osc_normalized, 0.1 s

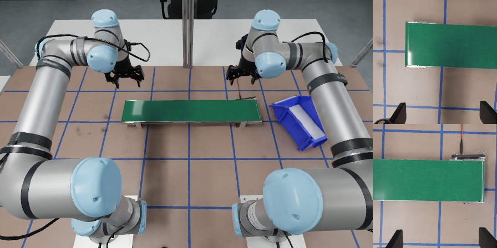R 508 -228 297, 12 -1 -99, 3 -100 1, 87. L 501 256 289, 0 -1 -100, 6 -100 1, 87. Camera -106 10 956, 53 0 -85, 0 -100 0

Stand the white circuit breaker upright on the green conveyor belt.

[0.000, 0.000, 0.000, 0.000, 0.000, 0.000, -0.99, -0.059, 0.162, -0.050, 0.000, 0.001, -0.011, -1.00]
